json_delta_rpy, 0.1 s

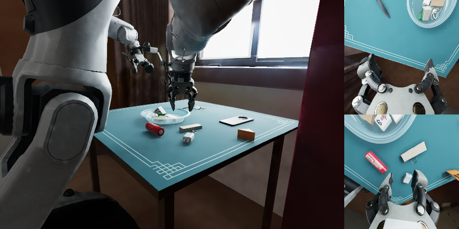R 272 -138 99, 17 22 -96, 77 -64 0, 53. L 399 325 202, 15 -45 -88, -95 -32 0, 120. Camera -192 -656 259, 61 75 -25, 78 -63 0

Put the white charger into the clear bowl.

{"right": {"position": {"x": -6.5, "y": -11.4, "z": -0.4}, "rotation": {"roll": -0.2, "pitch": 0.5, "yaw": -2.4}, "grip": 0.45}}
